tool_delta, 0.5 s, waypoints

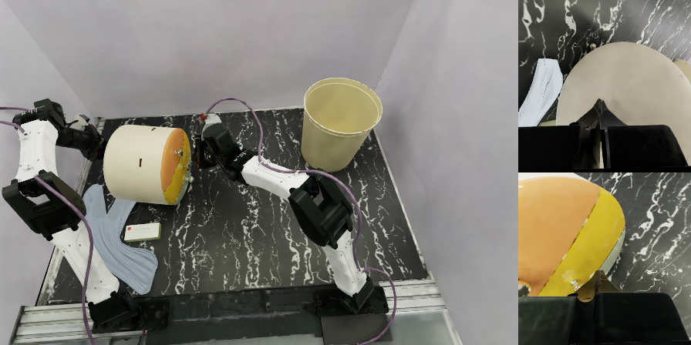R -210 727 506, -70 43 57, 71 45 54, 0. L -458 730 520, 43 82 37, 63 -57 53, 0. Camera 869, 0 85 52, 100 1 0

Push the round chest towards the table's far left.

R503488513501500500500 L492509505500501500500
